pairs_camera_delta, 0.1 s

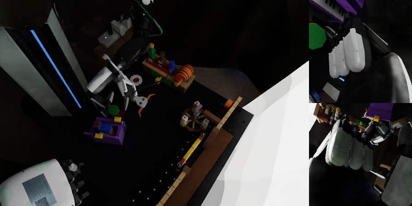R -202 159 428, -26 -21 94, -94 29 -20, 41, tips 38 105 71, 39 39 77, 24 75 5, 40 72 -8, 55 71 -20. L -136 25 714, 13 73 67, -92 34 -19, 42, tips 16 -106 82, 17 -38 84, 14 -73 18, 31 -74 7, 48 -74 -3. Camera 665, 0 -48 -88

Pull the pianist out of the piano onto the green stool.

R: position x=+0 y=+0 z=+0 rotation rx=+0.1 ry=+0.0 rz=+0.0 grip=+6 thumb thumb_x=+0 thumb_y=-1 thumb_z=+0 | L: position x=+0 y=-1 z=-6 rotation rx=-0.6 ry=+0.0 rz=+0.1 grip=+6 thumb thumb_x=+0 thumb_y=+0 thumb_z=+0 index index_x=+0 index_y=+0 index_z=+0 middle middle_x=+0 middle_y=+0 middle_z=+0
